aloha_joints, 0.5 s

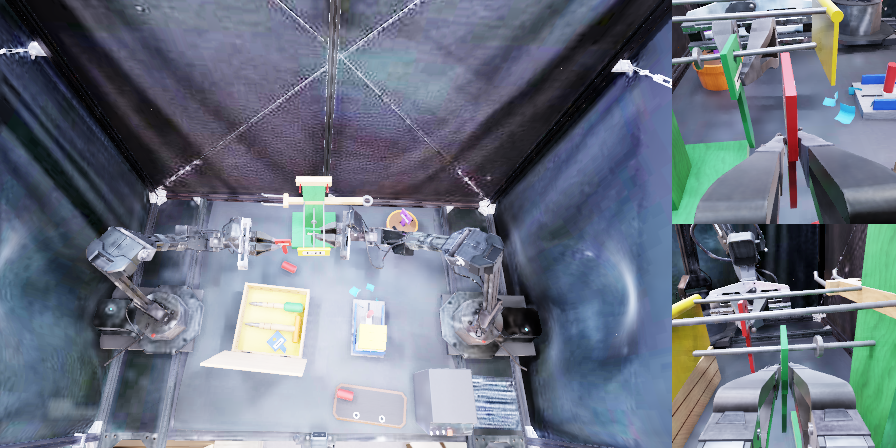R joints -40 23 28 -45 -55 30, 240 28 153, 7 99 -9, 100 -7 -6, 4. L joints 61 6 58 64 -72 -24, 198 142 160, 3 -100 -8, -100 -3 0, 4. Camera -228 18 1229, 42 -4 -91, 1 -100 5
[1.068, 0.097, 1.008, 1.112, -1.265, -0.423, 0.07, -0.689, 0.405, 0.484, -0.778, -0.953, 0.529, 0.07]

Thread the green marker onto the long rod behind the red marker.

[0.848, 0.129, 1.005, 0.889, -1.189, -0.351, 0.00, -0.712, 0.389, 0.522, -0.780, -0.977, 0.517, 0.25]
